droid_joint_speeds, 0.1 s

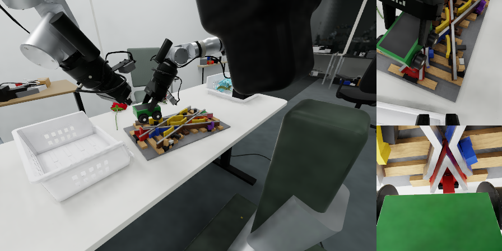R joints -67 -22 67 -80 -52 44 86, 343 132 155, 14 56 -82, -97 25 0, 72. L joints -69 103 -99 -117 -25 -23 19, 243 273 242, 14 -60 -79, -97 -22 0, 16. Camera -295 509 447, 62 -62 -48, -70 -71 0

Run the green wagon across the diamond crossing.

[-0.17, -0.09, 0.25, -0.07, -0.36, -0.12, -0.23, 0.34, 0.00, 0.00, 0.00, 0.00, 0.00, 0.00, 0.00, 0.83]
